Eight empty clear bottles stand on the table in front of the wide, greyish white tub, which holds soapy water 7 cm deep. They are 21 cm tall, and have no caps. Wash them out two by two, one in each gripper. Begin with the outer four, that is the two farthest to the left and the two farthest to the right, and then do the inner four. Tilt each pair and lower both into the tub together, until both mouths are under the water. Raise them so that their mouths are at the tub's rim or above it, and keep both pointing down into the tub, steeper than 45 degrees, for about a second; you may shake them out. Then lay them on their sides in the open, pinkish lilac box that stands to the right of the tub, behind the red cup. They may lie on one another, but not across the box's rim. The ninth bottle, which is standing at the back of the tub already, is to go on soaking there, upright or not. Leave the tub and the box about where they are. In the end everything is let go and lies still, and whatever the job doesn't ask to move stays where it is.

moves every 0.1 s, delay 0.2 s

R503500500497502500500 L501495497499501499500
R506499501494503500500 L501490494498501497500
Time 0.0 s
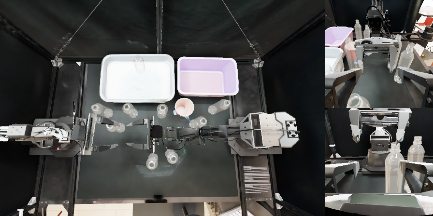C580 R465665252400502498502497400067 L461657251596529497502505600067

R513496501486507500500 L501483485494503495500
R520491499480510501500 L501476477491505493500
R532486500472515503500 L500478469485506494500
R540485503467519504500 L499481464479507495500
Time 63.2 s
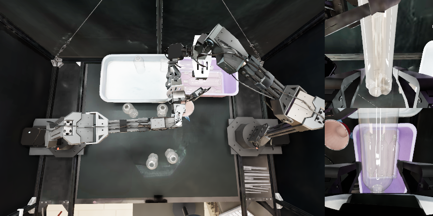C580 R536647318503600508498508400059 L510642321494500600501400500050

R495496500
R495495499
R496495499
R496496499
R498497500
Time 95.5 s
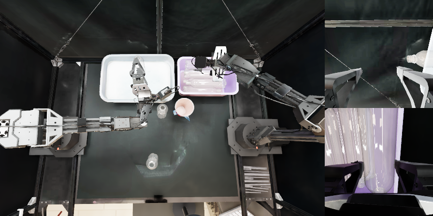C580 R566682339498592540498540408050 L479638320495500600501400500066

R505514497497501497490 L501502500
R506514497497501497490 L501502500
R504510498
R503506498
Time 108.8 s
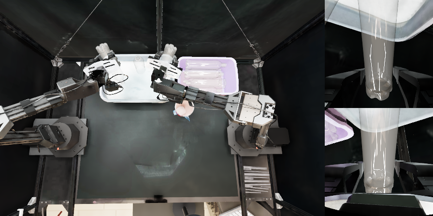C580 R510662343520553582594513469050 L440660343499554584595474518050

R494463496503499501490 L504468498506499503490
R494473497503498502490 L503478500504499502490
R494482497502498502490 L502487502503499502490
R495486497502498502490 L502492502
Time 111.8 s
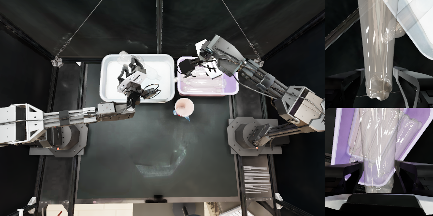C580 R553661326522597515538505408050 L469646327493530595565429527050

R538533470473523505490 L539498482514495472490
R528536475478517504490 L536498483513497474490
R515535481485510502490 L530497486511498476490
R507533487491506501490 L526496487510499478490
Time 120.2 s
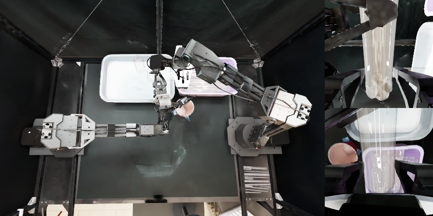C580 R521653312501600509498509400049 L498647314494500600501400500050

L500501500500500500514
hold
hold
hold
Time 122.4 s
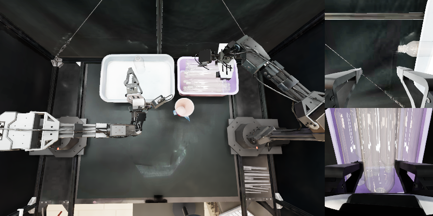C580 R567672325500600502498502400049 L473644313495500600500400500066

R500526498 L499503502
R500518498497500499490 L499503501
R501513497497500499490 L500503501
R501511497497500499490 L500503501
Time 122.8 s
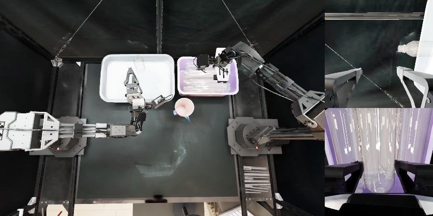C580 R567679326500600503498503400049 L473644313495500600500400500066

R501509498 L500502501
R500509498 L500502501
R500509497 L500502501
R500507498 L500502501
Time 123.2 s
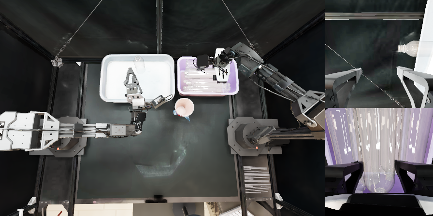C580 R567680325500600503498503400049 L473644313495500600500400500066

R500504499 L500502500
hold
hold
hold
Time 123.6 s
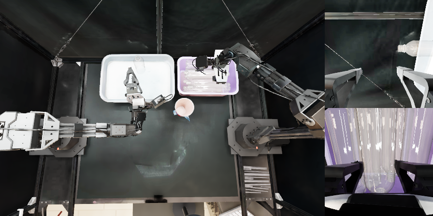C580 R567682325500600501498501400049 L473644314494500600500400500066

hold
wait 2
R500500501500500500514
R500500500500500500510
R500499501500500500508
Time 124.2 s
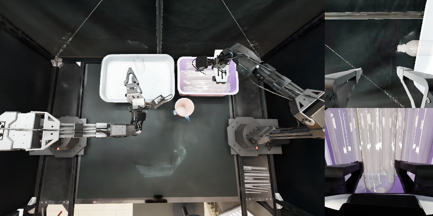C580 R567682325501600500499500400050 L473645314494500600501400500066

hold
hold
hold
hold
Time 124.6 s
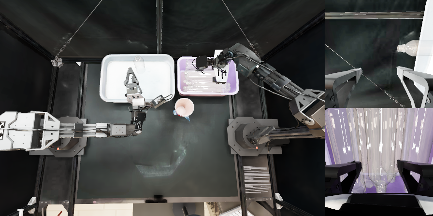C580 R567682325501600500498500400059 L473645314494500600501400500066

hold
R500494500
R500489500
R499475501
R499462501
R504450500
R509443498
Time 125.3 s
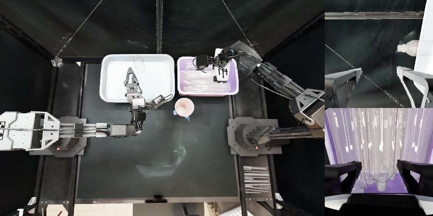C580 R567679325502600499498499400059 L473645314494500600501400500066

R520448495
R528454493
R529464493
R526471493
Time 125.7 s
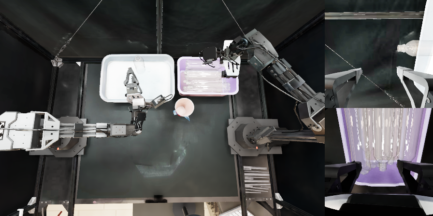C580 R571662323502600499499499400059 L473645314494500600501400500066

R517480495
R511486497
R505491499
R502494499
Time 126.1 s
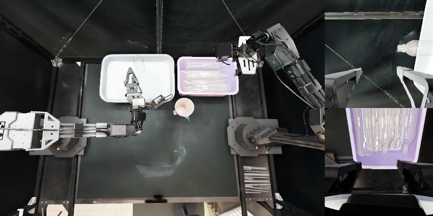C580 R580654321501600499498499400059 L473645314494500600501400500066

R501496500
R500496501
R500496501
R500496500
R500497500
R500498500
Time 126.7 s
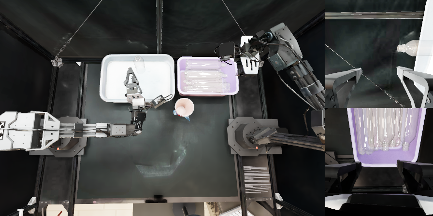C580 R580653321501600499499499400059 L473645314494500600501400500066

hold
hold
hold
hold
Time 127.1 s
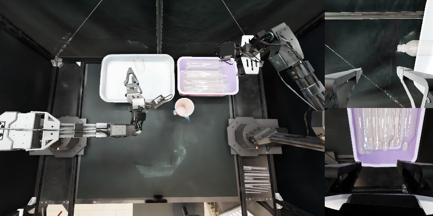C580 R581652321501600500499500400059 L473645314494500600501400500066

hold
hold
hold
hold
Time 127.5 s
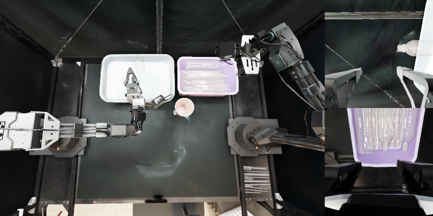C580 R580652321501600500499500400059 L473645314494500600501400500066

hold
hold
hold
hold
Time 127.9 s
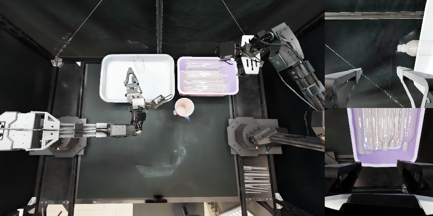C580 R580652321501600500499500400059 L473645314494500600501400500066

hold
hold
hold
hold
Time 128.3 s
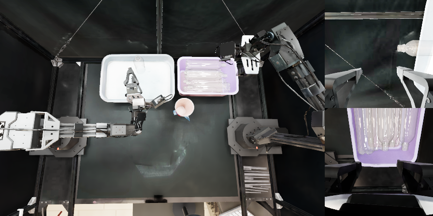C580 R580652321501600500499500400059 L473645314494500600501400500066

done
